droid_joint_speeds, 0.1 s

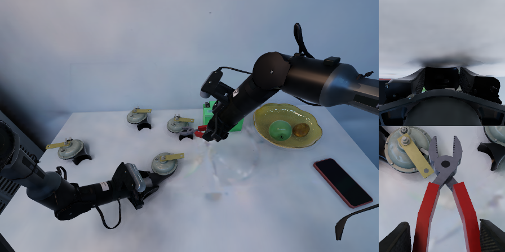R joints 29 97 -82 20 53 -43, 337 -28 198, 22 44 -87, 90 -43 1, 46. L joints 8 113 -22 64 -57 -3, 286 162 16, 46 -70 -55, 83 55 0, 54. Camera 12 24 548, 70 1 -72, -2 -100 -4

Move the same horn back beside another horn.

[-0.02, 0.41, -0.56, 0.08, 0.34, -0.33, 0.56, 0.01, -0.38, -0.04, 0.29, 0.18, -0.47, 0.87]
